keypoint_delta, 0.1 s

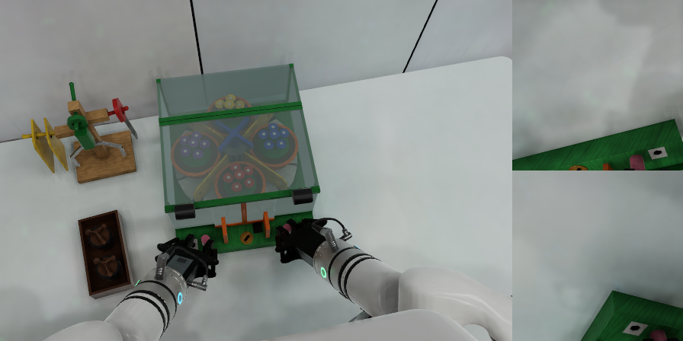R 50 735 243, -36 76 54, -84 -1 -54, 13. L -87 721 214, 18 77 62, -96 0 28, 24. Camera 782, 0 90 43, 100 0 0

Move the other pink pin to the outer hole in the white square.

R500500500493500495507500505 L505506503498500502506500499
